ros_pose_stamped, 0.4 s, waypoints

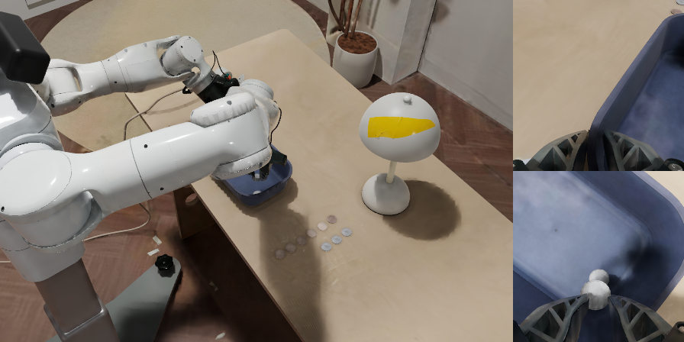R 474 -43 70, 12 10 -99, 61 -79 0, 23. L 560 130 47, 38 -60 -71, -83 -56 4, 11. Camera -43 -792 1086, 38 55 -74, 82 -57 0
right_pose: {position: {x: 0.4736, y: -0.0434, z: 0.0696}, orientation: {x: -0.943, y: -0.323, z: -0.075, w: 0.025}}
right_gripper: {position: 0.0227}
left_pose: {position: {x: 0.5601, y: 0.1297, z: 0.0471}, orientation: {x: 0.819, y: -0.426, z: 0.330, w: 0.194}}
left_gripper: {position: 0.0106}

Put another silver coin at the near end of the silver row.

right_pose: {position: {x: 0.4809, y: -0.1963, z: 0.0884}, orientation: {x: -0.968, y: -0.239, z: -0.075, w: 0.018}}
right_gripper: {position: 0.0164}
left_pose: {position: {x: 0.5601, y: 0.1296, z: 0.0471}, orientation: {x: 0.820, y: -0.426, z: 0.330, w: 0.194}}
left_gripper: {position: 0.0032}
